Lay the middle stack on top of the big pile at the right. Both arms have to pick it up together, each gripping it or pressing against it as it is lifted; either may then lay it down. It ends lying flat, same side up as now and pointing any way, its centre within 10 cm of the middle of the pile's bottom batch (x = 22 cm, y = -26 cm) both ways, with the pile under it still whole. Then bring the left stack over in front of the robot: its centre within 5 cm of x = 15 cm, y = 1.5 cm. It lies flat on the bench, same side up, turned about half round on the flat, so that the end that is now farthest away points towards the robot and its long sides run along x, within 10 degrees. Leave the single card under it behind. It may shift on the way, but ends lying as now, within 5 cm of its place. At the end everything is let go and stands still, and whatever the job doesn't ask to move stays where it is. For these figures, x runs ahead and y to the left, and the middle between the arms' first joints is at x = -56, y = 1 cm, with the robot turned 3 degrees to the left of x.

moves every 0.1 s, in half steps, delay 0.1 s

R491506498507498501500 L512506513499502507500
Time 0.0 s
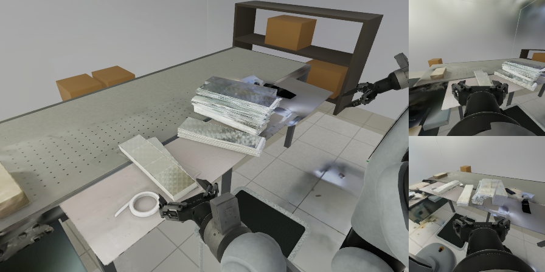C534 R641617486424559529535499594102e742580386 L482614365453528584587498550102e585622244

R483512496516494500500 L522514527498504514500
R462526489528490501495e500498484 L551528554495512527495e508470475
R448536487538486501495e499502483 L568538574492516538495e502468473
R437546475540482500492 L585548588492518540491
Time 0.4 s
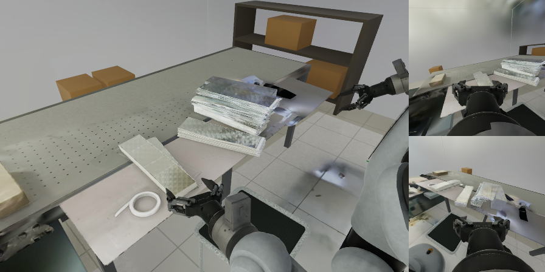C534 R634621486422552535529480594098e742581384 L490618374452522585588518544098e586620243

R434544475543482502494 L587548592492518543494
R431544476546480502492 L588552594492518543492
R433546477546480502494 L584552593492518543495
R432544478544480504492 L584552593492518543492
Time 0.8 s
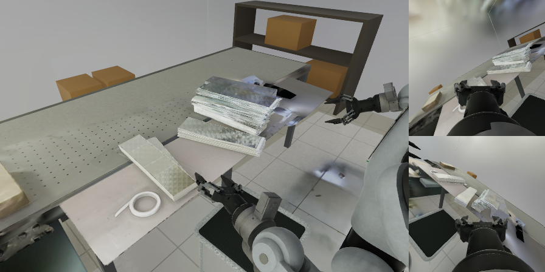C534 R622630483417539541516448584089e741585384 L507627393457511590580550532089e583621244

R432546478543482502495 L581552593491518545495
R435548481543482502493 L581554593491518545492
R433546480546480502495 L580556592491518545495
R436548482546482502492 L581556590491518542492
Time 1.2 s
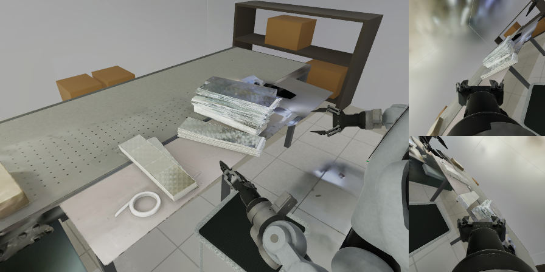C534 R608638479411524540507422562081e738594390 L523636412466504594561577519081e576629252

R435548484543482502494 L580556592489518543495
R435548484544482501492 L580556592491516545492
R435546487547482501495 L578556590491516545495
R437546488546482502492 L578558590491516545492
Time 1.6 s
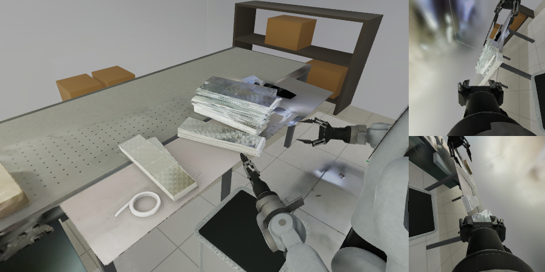C534 R595647475406511533500405532072e732607397 L540646430477501597533594507072e571638265

R438548489544484504495 L577556592489516546495
R440552493536488501494 L566560583492514538494
R442552497528490501500 L551558575492512530500
R448550506517494501500 L525560560493506518500
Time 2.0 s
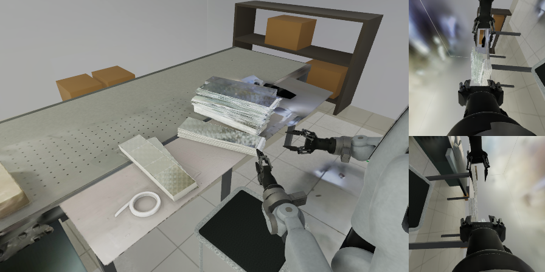C534 R583656472403501524499400504066e723619402 L554656447487501599505600500065e568645279

R456552512507498501500 L507556551498502506500
R468540510 L498546533
R479526509 L499538523e484504525
R490512505 L499520510e481500513
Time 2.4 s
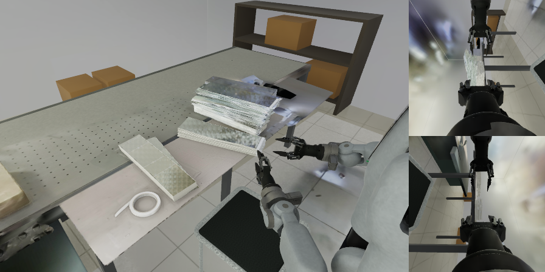C534 R576664473403500523500400501065e716627405 L555664455488501599503600499065e567648288

R497504503 L499508504
hold
hold
hold
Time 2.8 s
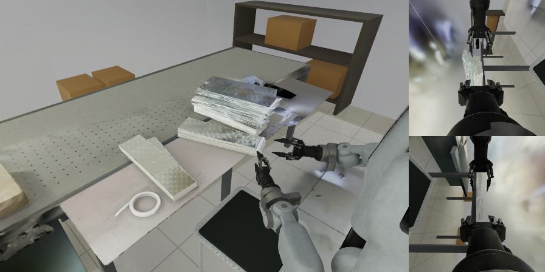C534 R576664474403500524500400501065e714628406 L555665456488501599502600499065e565648290

hold
R486500504 L500500516
R475500508 L501500530
R461500512 L502500547
R456500515 L503502552e481506553
R458498512 L501502548e475502547
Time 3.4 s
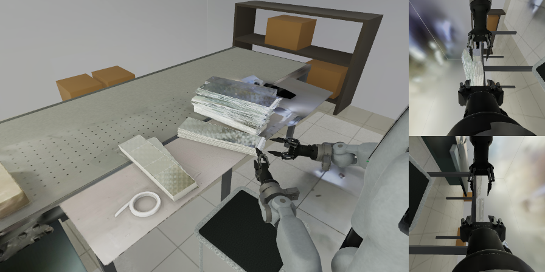C534 R569665476403500524500400501065e710631407 L555665464488501599503600499065e564649296

R465500510 L499504538
R474502506 L499506528
R478502505 L499504520
R487500502 L501502511499502502460e482498511
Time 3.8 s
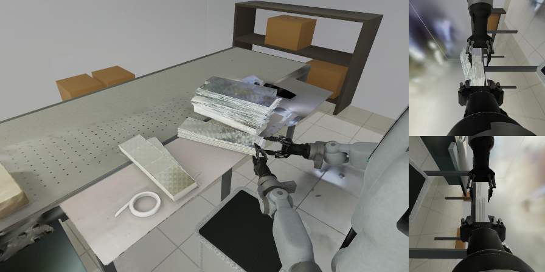C534 R563664477403500524500400500065e706634409 L554665470488501599502600499065e561649302

R496500502 L502502504500502500460e483496504
L500502500500500500460
L500500500500500500465
L500498500500500500469
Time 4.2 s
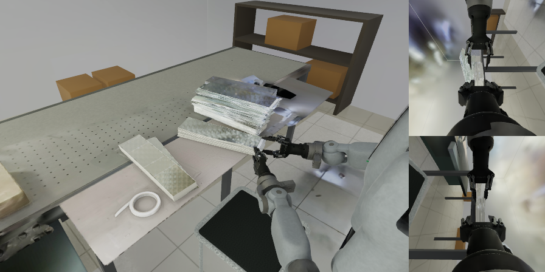C534 R562664477403500524500400500065e705634409 L555666470488501599502600499032e560649303

L500498500500500500469
L500498500500500500469
L508498497
L516498493
L529498488
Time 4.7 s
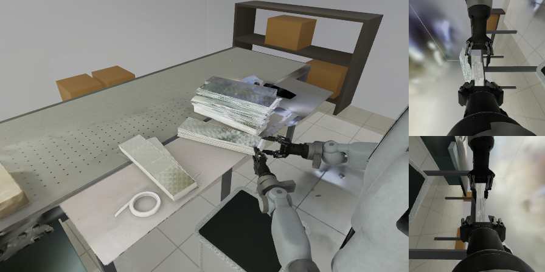C534 R562664477403500524500400500065e705634409 L555665470488502599502600499032e560649303

L536498486e493498489
L536498486e488496490
L532498490
R500500500500498500460 L522498495
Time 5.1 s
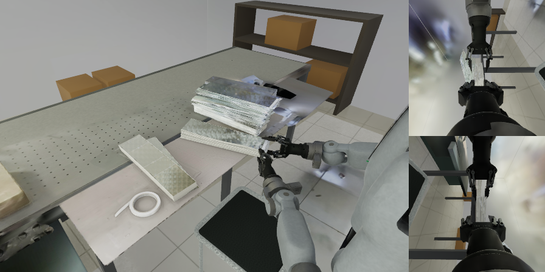C534 R562664477403500524500400500065e705634409 L560665467487502599502600499032e559649301

R500500500500498500460 L513500498
R500500500500500500460 L508500499
R500502497500500500465 L508500499
R501504498500500500468 L508500499
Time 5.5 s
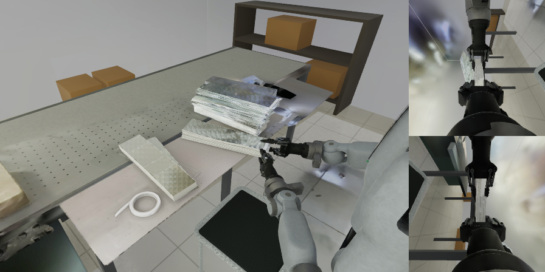C534 R562664477403500523500400501033e705634410 L560665467487502599502600499032e559649301

R501504498500500500468 L508500499
R501504498498500499468 L508500499
R500498500 L508494499
R500492497 L508488499
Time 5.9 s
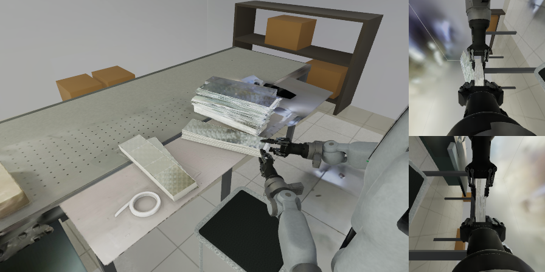C534 R562664477403500523501400501032e705634410 L561665467487502599502600499032e559648301

R500474497 L507470501
R500458500 L507452501e474492499
R498430499 L504424501e466490500
R499406502 L506400502
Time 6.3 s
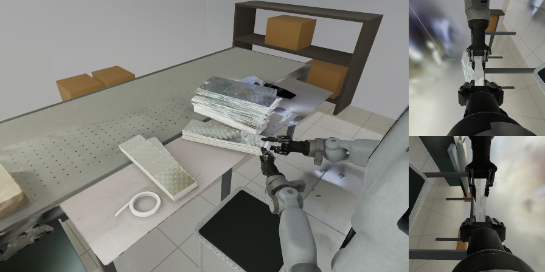C534 R563659477403503523498400503032e708632410 L561660466488505599503600496032e557648300

R497386503505500504490 L505382504
R497380503505500504490 L505378504
R497382500505500504490 L503380503
R497388500503500505490 L504384501
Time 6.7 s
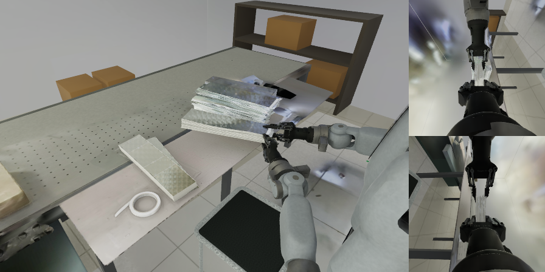C534 R563640477403503523497400502032e712628412 L561641467487504599503600496032e552646301

R497414500503500505490 L504410501
R497434500505500504490 L504430501
R500464500 L506460502
R500478500 L506474502
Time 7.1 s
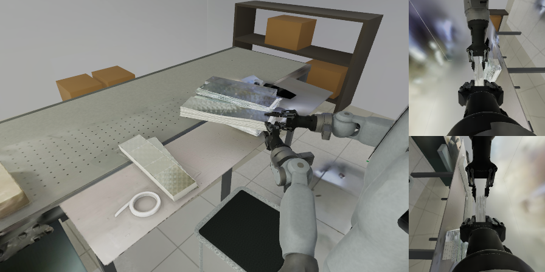C534 R563629477403502523498400501032e714626413 L561630467487503599502600497032e550646303

R500488500 L506484502e490496505
R499488502 L504484501e490496505
R497488500 L504484501
R498488499 L504484501
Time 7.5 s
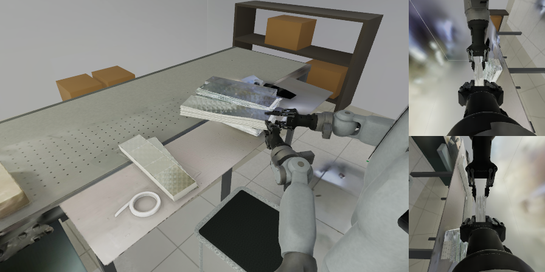C534 R563629477403502523498400501033e714625413 L561630467488503599502600497032e549645303

R500488500 L504484501
R500488500 L504484501
R498490499 L504486501
R498492499 L504488501
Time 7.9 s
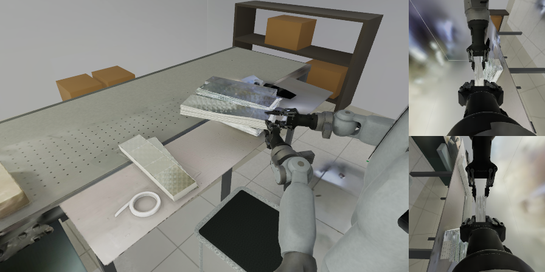C534 R563628477403502523499400501033e714625414 L561630467488503599502600497032e549645303

R498494499 L504490501
R498494499 L503492500
R498494499 L503492500
R498494499 L503492500
R498494499 L504492501
R498494499 L504492501
R498494499 L503492500
R498494499 L503492500
R498494499 L504492501
R498496499 L504492501
R498496499 L504492501
R500486503500502503490 L506484502
R503476505500504503490 L506474505500504500490
R513468516502516501490 L511464518501516498490
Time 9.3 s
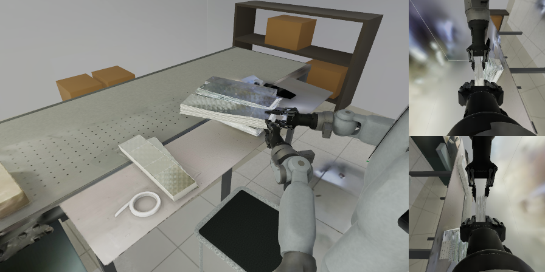C534 R563626478403501524499400501033e714626412 L561628467488503599502600497032e547645304

R520464525502524501490 L515462529503526500490
R525476535499532502490 L517474541503532503490
R527488542499536502490 L517486548502536501490
R528496545500538500490 L513496553500538500490
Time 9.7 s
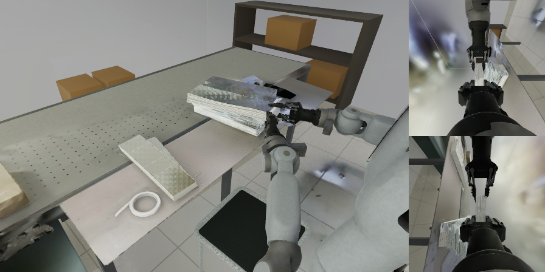C534 R568622485410501544500400501033e713628407 L564623475510502599502600497032e540641311

R525498545500538500490 L510498556502540501490
R521500549499538502490 L506500561502538501490
R517500551500536503490 L502498565500538500490
R512506550500534503490 L499506565498534499490e460450590
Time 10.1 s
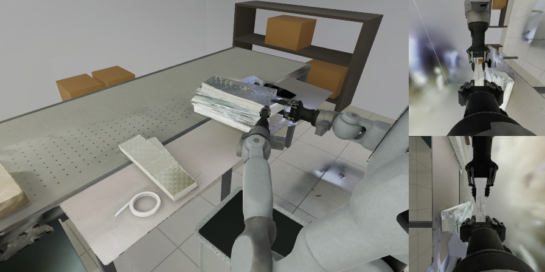C534 R573621495426500567500400501033e707634401 L567623486537503593500600497032e531634324

R508514549500532500490 L496514563500532497490
R503530534498522499490 L494530547500522497490
R499538520499514502490 L494538532498512499490
R496540507 L494538516e481472523
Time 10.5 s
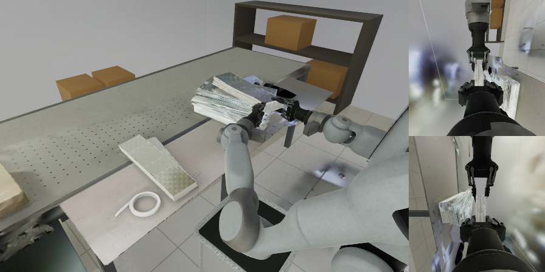C534 R575626503439501579500400501033e699640399 L568628495553502585500600497032e526627338

R496530502 L494528508e475472510
R494518498e485510477 L495516503
R495516496e487510476 L496514502
R497510495498498499526 L496508502500500500527
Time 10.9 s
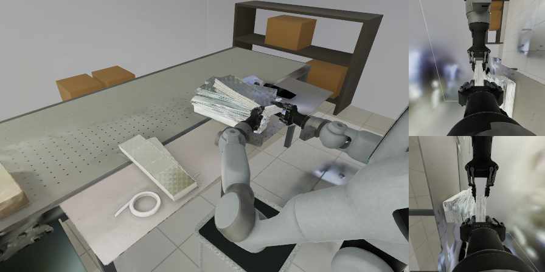C534 R575629504440499580501400500033e697641397 L568631496553502585500600498032e524623340

R497508495498498499526 L496506502500500500527e490490502
R497508497498498499523 L495506503498498499523e490490502
R498506499498500499508 L480512504497496500507
R498504499 L479514503
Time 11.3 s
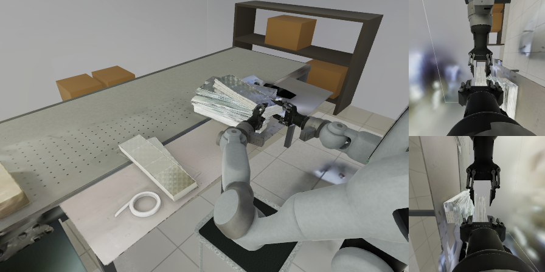C534 R574630504439500579501400501057e696642396 L570630495555500583501600499057e523622340

R500504497 L478512505
L476514506496494502500
L478514505496494502500
L483508504
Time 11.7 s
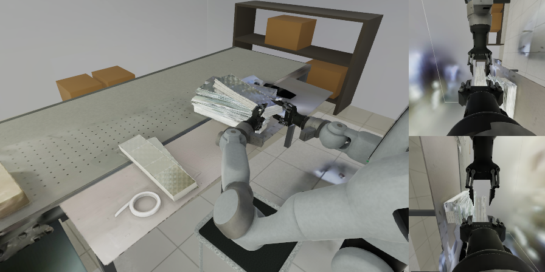C534 R574630504439500579500400501058e696642396 L569631495555501584501600498057e523622340

L487506502
L487506502
L487506502
L487506502
L487506502
L490506502
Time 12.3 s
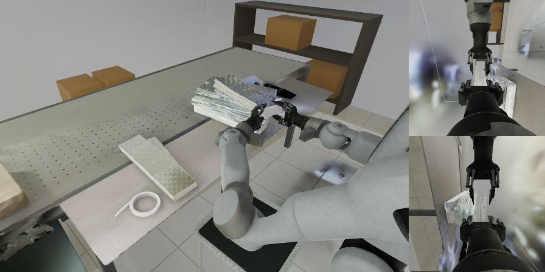C534 R574630503439501579500400501058e696642396 L568631496554502584501600498057e523622340

L493504502
L496504502
L496504502
L496504502
L496504502
L497502500
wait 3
R508500491 L491502489
R517500480 L483502477
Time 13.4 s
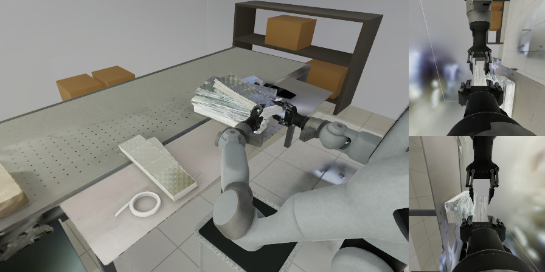C534 R575631503439501579500400501058e698641394 L567631495553502585501600497057e521622338

R531498455 L467500453
R540496437500498500500 L458498435e460484437
R522498416493492496488 L434502423494494500500e452478414
R500496405490486494488e540470453 L424506419487490502500
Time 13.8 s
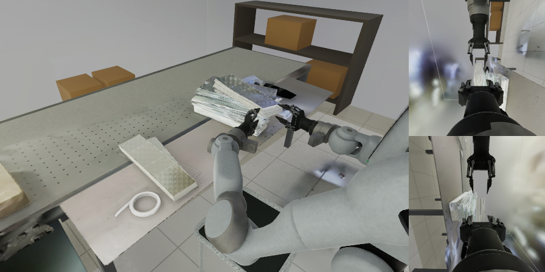C534 R581631491438504578499400504055e704637387 L556633483551504586501600495057e516620326

R469486392487478491474e526480475 L411502416483484501489
R450488386481476489480 L401504416482480500489
R438480384481474489469 L395504413479480500485
R436480384481474489479 L397506414477480502491
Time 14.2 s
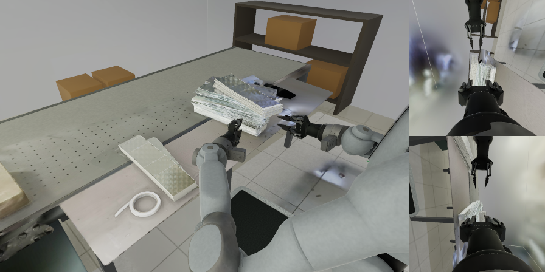C534 R572631469427519566488402516024e707635385 L534636466539517591503598480045e509613306

R423486400481474489482 L397504417480480502488
R408490414481474492491 L400508417479480500492
R384498438481474492491 L397510420479480500489e499466428
R367508455482474490500 L397506423480480502493e503470434
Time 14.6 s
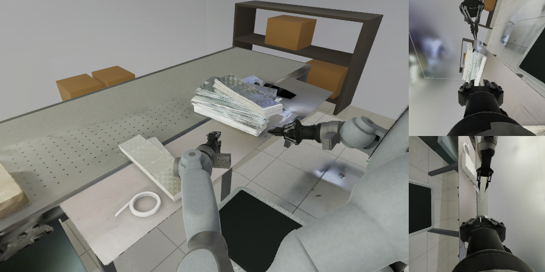C534 R555632450419536547475407528000e694642394 L511638449524532591506594465032e506604289

R357512467484476491500 L396510422479480500489
R356518469482476490500 L394510420477480502492
R354520470481476489500e354504591 L393508422479480503488
R356520474481476489500e363486596 L395504423480480502492
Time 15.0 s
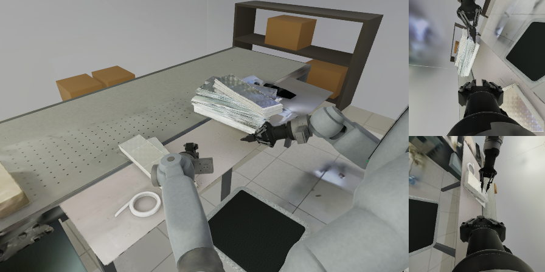C534 R526636442416547526463414536000e665648408 L490641432511547588512587452019e506597278

R359522477483476489500 L392508423480478502490e505476467
R359526474482478487500 L386510421479478503493e506482474
R363530472482478487500e377454564 L392516423479480500493
R370532473483478489500e391442570 L395518426480480499500
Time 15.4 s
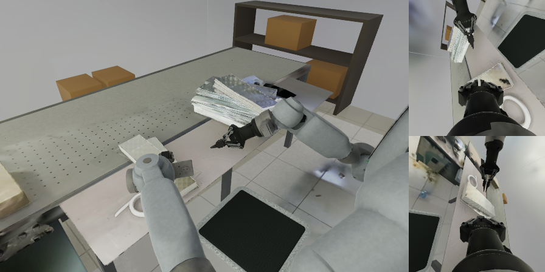C534 R498640434417556504450423539000e640644420 L469644416499560580519579441006e506592272

R406546493491486489500 L418530445486484501494
R436556495494492492500 L442542463490488502500
R470554495495496496500e489480528 L476544482494494500500
R490540499e512482539 L492540494
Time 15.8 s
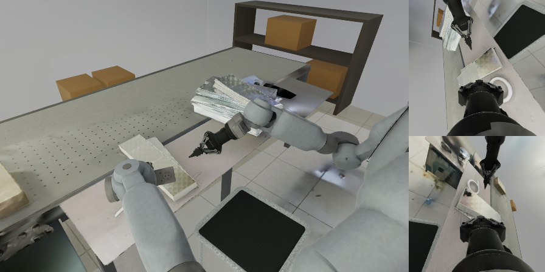C534 R483649431420559494444428540000e628638428 L456651408492566575524574437000e506591271

R504524514 L500522500
R503510508 L500510500
R500500506
R500500506
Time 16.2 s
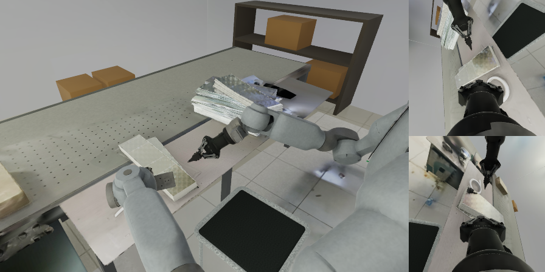C534 R484652432420560495443428539000e629636431 L456653408492566575524574437000e507591271

R500500506
R500500506
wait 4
R497516497 L502516501
R495532496 L505532504
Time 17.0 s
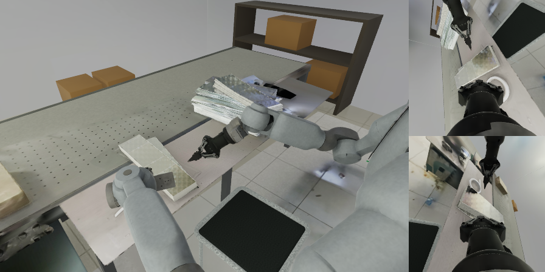C534 R483652433420559495444427539000e630636432 L456654408491566575524574437000e507592272

R493556489e507496511 L510558506
R490568484e505494512 L512570508
R491564489 L515560507
R489548488 L515544507
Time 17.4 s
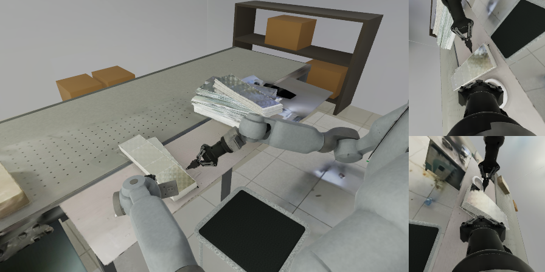C534 R481664431420560495444427539000e630636432 L459665410492566575524574437000e507596274

R484524479 L515520513
R481508476e483484514 L518510516
R483500480e483480523 L517502514
R487500484 L521500513
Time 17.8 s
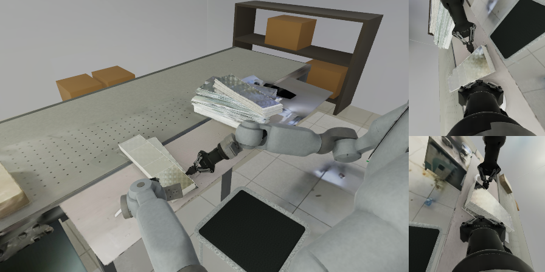C534 R479667429420560496443428540000e629635433 L459668412490566574525574437000e507598275

R490498484 L522500514
R493498484 L525500514503504497500
R494496482 L524498512503506497500
R494496482 L524498512503506497500
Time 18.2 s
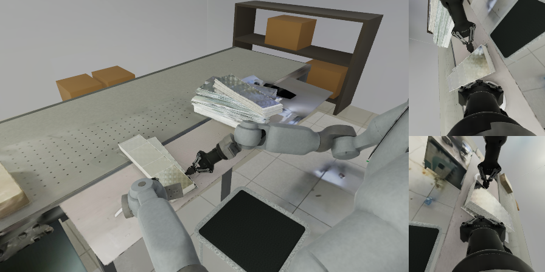C534 R478667430420560496443428540000e628634434 L459668412489567574525574437000e507598275

R494496482 L524498512
R494496482 L524498512
R494496482 L524498512
R494496482 L524498512
R494496482 L524498512
R494496482 L524498512
R494496482 L524498512
R494496482 L524498512
R494496482 L524498512
R493496481 L527498515
R491496479 L528498516
R490490478 L528494516
R491484477e489482519 L528490516
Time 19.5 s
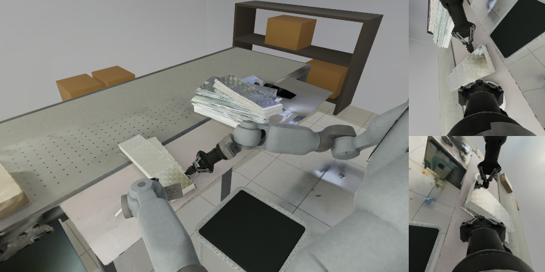C534 R478667430421561497443428540000e628633435 L459668412489567574525574437000e507598275

R491474477e489476528 L530482518
R493464478 L530474518503504497500
R491456477 L527468518504504498500
R490456478 L524466518504506498500
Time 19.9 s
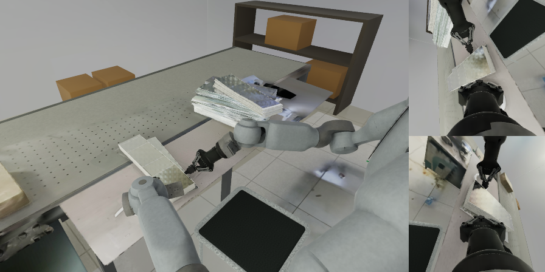C534 R478665429421562497443429540000e627630439 L460667411489568573525573436000e507597275

R496466473e495486515 L529470512505506497500
R503472469e500488516 L535472509507506498500
R516480453 L548478493506506500500
R527484441 L556480484504504498500
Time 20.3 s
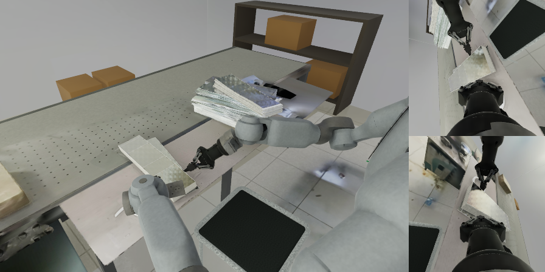C534 R480661427421561497443428540000e628629441 L462665409490568573525573436000e508594271

R532488435 L562482480504504498500
R535490435 L564484478505506497500
R536492433 L565486476505506497500
R537494432 L564488478504506498500
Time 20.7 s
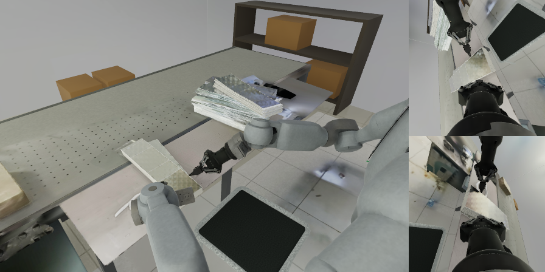C534 R487660419420560498444428540000e633632441 L469664401489567573525573437000e510588263

R536496433 L564488478504506498500
R536496436498494499500 L564490478503506497500
R526502448498494499500 L554496489503506497500
R515508460e513524472 L543500499504504495500
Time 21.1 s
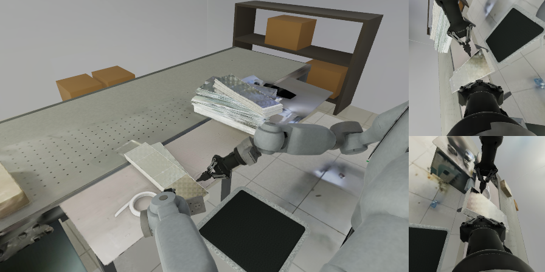C534 R493659412420560497444427539000e637634439 L475663394489567573524573437000e512582257

R511522472e516528466 L532510506504504495500
R511534475493496499500 L527518505501506496500
R519532484494496498500 L515518495501506496500
R528530495495496496500 L503510487
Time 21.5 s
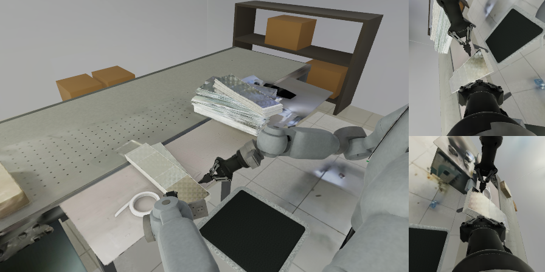C534 R495662412420559496444427540000e641637436 L476665394490566575524574437000e513581256

R529514503 L494504482e506500492
R524498515 L483498480e506496492
R514478512e511506493 L483482486
R507468504e501506490 L489470491
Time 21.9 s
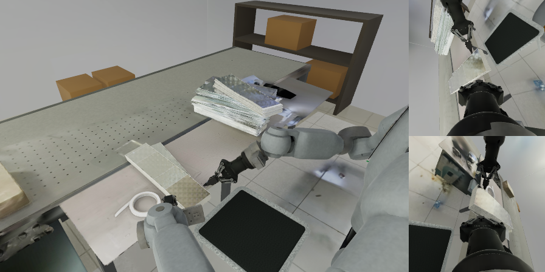C534 R500664414421561495442428539000e645637437 L475665391492566575525574437000e514579255

R507440501500500503514 L495442496502500501514
R512420505500500503506 L500422494503500503506
R538420517505496510507 L510428488513494509512
R564436526507494514500e575504504 L525448480521490513507
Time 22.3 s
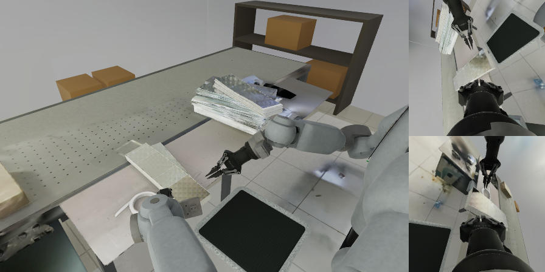C534 R503650415419559494444426538005e651636438 L472650389487561578523578442007e516570251

R598464533507492516514e630508493 L553486466528488513526
R615474535507490522513 L562498464535486517521
R627484543510490522521 L572514456535484517533
R627486540510490519514 L569510459535484517523
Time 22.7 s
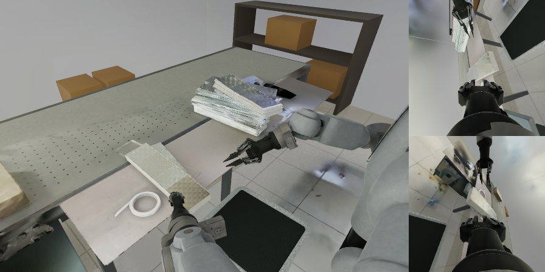C534 R524644422412546491453417530022e676632439 L480647383471537588516593467037e518560248

R627486540510492519521 L565510458535482517534
R627488540510492519514 L561508460535482517523
R623498531510490519520 L553516466530486515526
R618508528511490518514e620376486 L537522472524488512515
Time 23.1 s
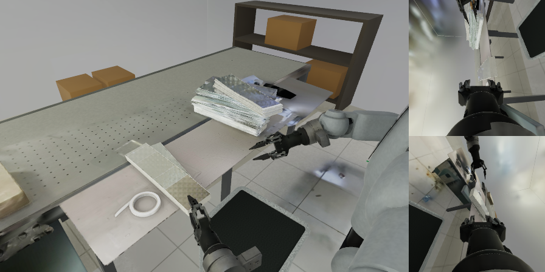C534 R548639430406531488467408520045e708613438 L492646375457508590506600493074e517568249

R612528517510490516520e591386486 L517532480512492508511
R606538509508490515514 L506540490
R604548505508490515520 L497538495
R602548503508492515513 L498540496e513540498
